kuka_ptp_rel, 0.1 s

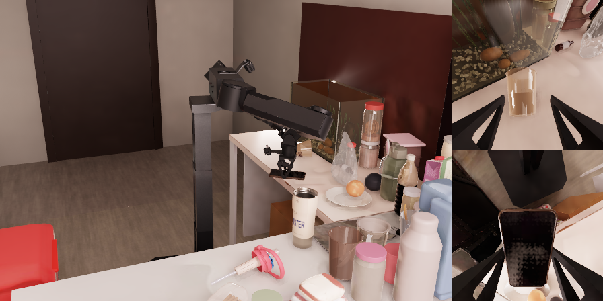R joints -78 43 111 -122 -22 63 38, 346 -180 99, -7 4 -100, 40 92 0, 75. L joints 45 -65 -86 114 73 33 -6, 526 265 103, 76 -28 -59, -34 -94 1, 78. Torso joints 35. Base. Camera -206 -2019 896, 15 93 -34, 99 -16 0

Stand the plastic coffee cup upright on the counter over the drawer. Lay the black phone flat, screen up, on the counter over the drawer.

R: PTP_REL {A1 0.00, A2 0.79, A3 0.11, A4 -0.87, A5 0.00, A6 -0.09, A7 0.25}
R: GRIP(69.4)
L: PTP_REL {A1 0.69, A2 0.00, A3 -0.08, A4 0.00, A5 0.11, A6 0.10, A7 -1.04}
L: GRIP(79.2)
